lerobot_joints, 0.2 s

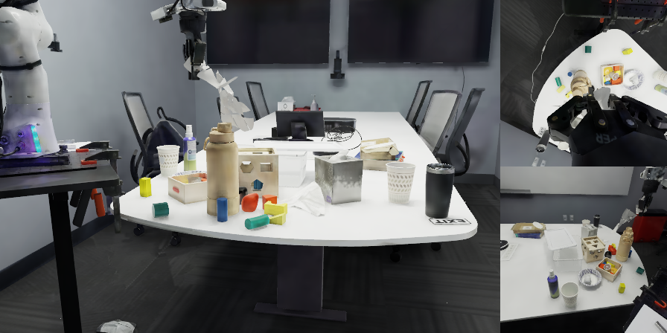R joints -22 -9 -3 -138 -1 128 -26, 420 -203 391, -2 1 -100, 0 100 1, 25. Camera 21 -1433 403, 41 89 -20, 91 -42 -1
{"j1.pos": -22.4, "j2.pos": -9.3, "j3.pos": -3.3, "j4.pos": -138.0, "j5.pos": -0.8, "j6.pos": 128.3, "j7.pos": -26.4, "grip.pos": 28}

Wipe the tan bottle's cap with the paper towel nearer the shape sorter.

{"j1.pos": -21.7, "j2.pos": -11.7, "j3.pos": -2.4, "j4.pos": -142.1, "j5.pos": -0.6, "j6.pos": 130.9, "j7.pos": -24.9, "grip.pos": 0}
